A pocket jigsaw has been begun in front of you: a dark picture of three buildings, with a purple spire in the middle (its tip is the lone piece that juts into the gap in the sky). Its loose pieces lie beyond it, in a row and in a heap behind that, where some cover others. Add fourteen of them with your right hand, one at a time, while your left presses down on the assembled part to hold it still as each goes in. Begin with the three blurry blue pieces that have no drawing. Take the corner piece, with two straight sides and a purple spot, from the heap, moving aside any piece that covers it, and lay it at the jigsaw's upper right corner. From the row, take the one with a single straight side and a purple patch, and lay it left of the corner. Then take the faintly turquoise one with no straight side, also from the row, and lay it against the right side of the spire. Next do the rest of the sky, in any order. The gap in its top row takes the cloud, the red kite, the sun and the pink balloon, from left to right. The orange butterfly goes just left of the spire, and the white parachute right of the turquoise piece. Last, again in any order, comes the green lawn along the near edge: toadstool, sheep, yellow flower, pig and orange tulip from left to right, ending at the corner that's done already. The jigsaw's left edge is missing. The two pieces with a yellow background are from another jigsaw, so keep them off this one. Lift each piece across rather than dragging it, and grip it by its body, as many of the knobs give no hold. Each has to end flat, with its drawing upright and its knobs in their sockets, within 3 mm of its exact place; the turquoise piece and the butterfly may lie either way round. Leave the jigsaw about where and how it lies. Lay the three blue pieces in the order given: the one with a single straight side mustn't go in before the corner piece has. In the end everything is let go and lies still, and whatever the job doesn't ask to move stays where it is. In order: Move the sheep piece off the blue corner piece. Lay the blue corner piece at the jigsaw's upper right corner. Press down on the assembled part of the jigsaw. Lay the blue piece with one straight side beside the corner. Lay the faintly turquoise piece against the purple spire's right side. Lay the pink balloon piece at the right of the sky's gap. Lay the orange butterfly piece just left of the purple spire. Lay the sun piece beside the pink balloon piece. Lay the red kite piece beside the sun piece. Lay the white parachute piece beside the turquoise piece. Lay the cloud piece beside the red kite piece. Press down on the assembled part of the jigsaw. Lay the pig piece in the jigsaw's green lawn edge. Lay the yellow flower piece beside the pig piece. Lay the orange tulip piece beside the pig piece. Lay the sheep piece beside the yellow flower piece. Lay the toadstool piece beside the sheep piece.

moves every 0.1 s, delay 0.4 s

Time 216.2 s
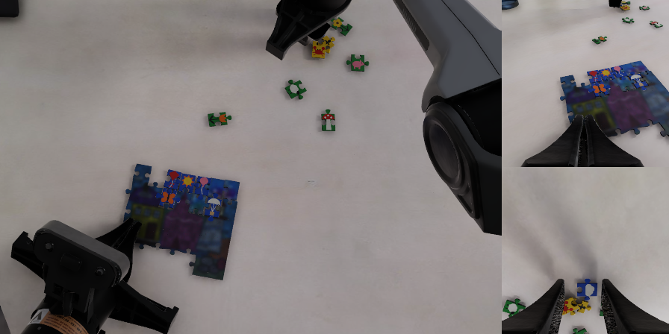C571 R525707358499600502557499582031 L481707301537550578590501456002

R503502500
R503503500
R502503500
R501507499499500500500
R500511498498500499500
R500511498
R500509499
R500505501
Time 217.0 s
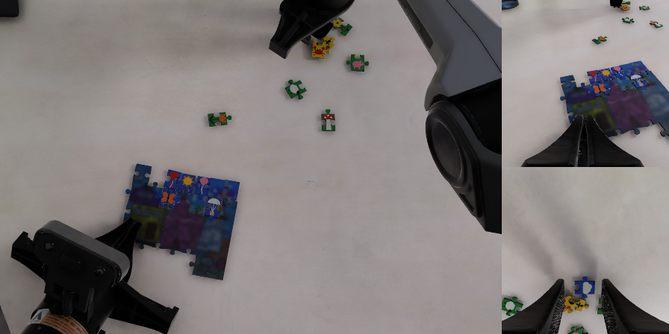C571 R526707358499600502557499582031 L481707301537550578590501456002

R499503502
R499502502
R499503501
R500502500
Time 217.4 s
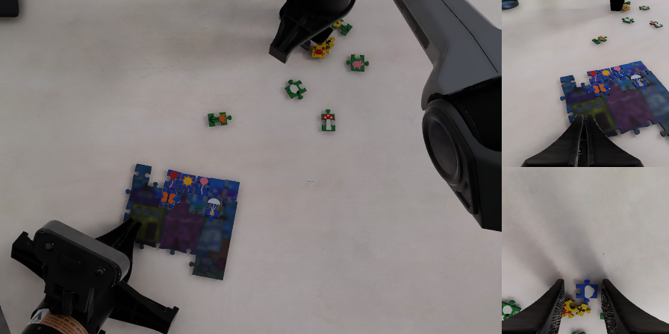C571 R526709358500600500557500582031 L481707301537550578590501456002

R500502500
R500502499
R500502499
R500502499499500500482
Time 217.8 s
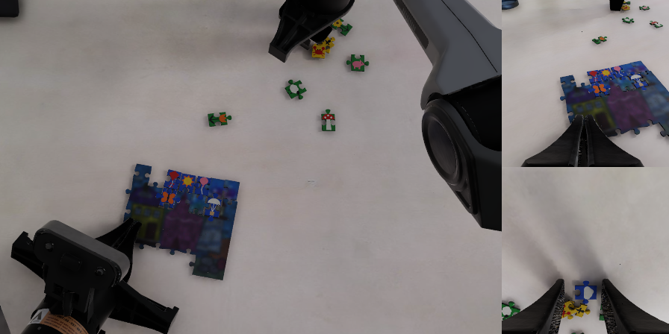C571 R526709358500600500557500582031 L481707301537550578590501456002

R500502499499500500482
R500502499499500500490
hold
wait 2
R500499499500500500506
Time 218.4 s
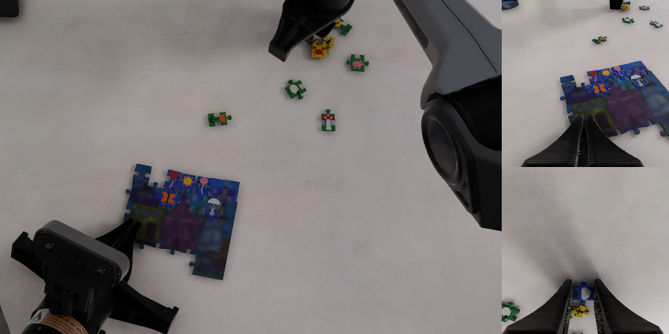C571 R526709358500600500557500582017 L481707301537550578590501456002

R500497499
R500491499501500501500
R500485499502500501500
R500486499
R500487500
R499488501
R499489501
R499489501
R499491501
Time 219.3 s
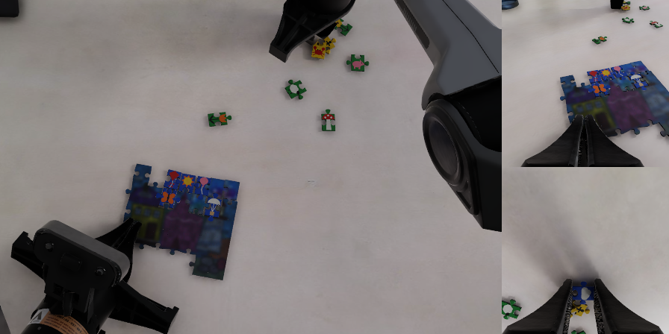C571 R526709358500600500557500582017 L481707301537550578590501456002

R500494501
R500498500
hold
hold
